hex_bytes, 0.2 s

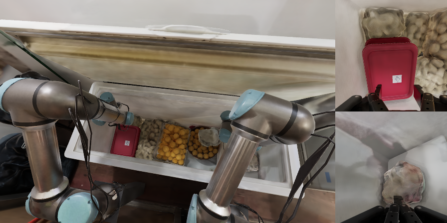R 449 1075 147, 50 67 -55, -74 66 13, 0. L -424 1056 325, -4 96 -28, 99 -1 -17, 60. Camera 1456, -6 92 38, 100 7 0

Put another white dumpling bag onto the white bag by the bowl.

80D7E28937F285D7F9FFF800800800800800800507
